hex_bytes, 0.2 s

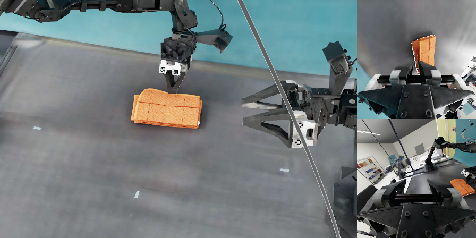R 125 740 696, -100 2 6, 6 36 93, 66. L -9 990 1006, -8 91 -40, -19 -40 -89, 10. Camera 1027, 0 74 68, 100 0 0

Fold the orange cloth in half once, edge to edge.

8008008008008008000008027DE7CA8517FA7EB9A5
